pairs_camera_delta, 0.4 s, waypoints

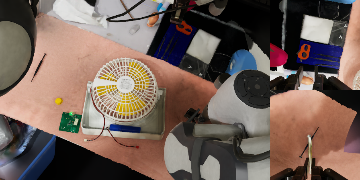R 164 114 874, -4 34 94, 78 60 -18, 8. L 108 -187 907, -4 36 93, -28 89 -35, 26. Camera 867, 4 -34 -94

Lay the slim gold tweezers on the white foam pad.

R: position x=+2 y=-31 z=-47 rotation rx=-0.4 ry=+0.4 rz=+1.8 grip=-8 | L: position x=-93 y=+26 z=-13 rotation rx=+1.6 ry=-6.9 rz=-18.8
